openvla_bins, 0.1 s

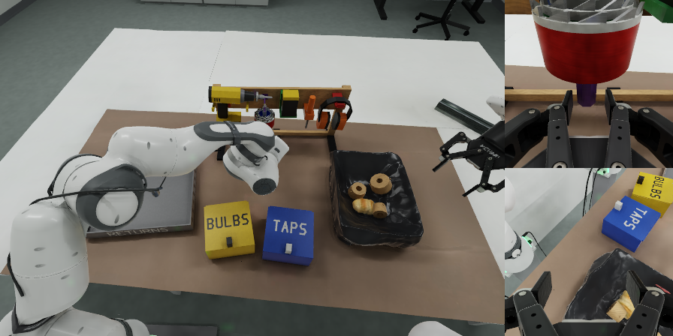R 468 35 613, -61 69 38, -49 -71 51, 78. L 48 -135 1031, 4 -56 83, 100 2 -4, 40. Camera 866, -1 -58 -81

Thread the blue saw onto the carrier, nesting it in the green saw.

128 128 128 128 128 128 227 127 140 120 128 128 128 115
